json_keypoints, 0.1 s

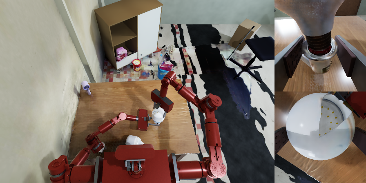R 402 -178 215, -16 4 -99, 79 61 -10, 92. L 383 -180 65, -8 -95 -30, -100 8 -1, 42. Camera -93 -12 1263, 54 -1 -84, -4 -100 -1
{"right": {"points": [421.2, -182.2, 333.6, 358.6, -212.0, 220.9, 446.2, -144.0, 209.4]}, "left": {"points": [392.2, -65.6, 101.5, 352.0, -177.0, 64.8, 414.2, -182.1, 65.1]}}

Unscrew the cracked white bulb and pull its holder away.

{"right": {"points": [423.4, -182.4, 346.8, 369.2, -205.5, 233.1, 439.9, -150.8, 223.8]}, "left": {"points": [392.1, -65.6, 101.6, 362.7, -177.9, 64.8, 403.1, -181.2, 65.1]}}
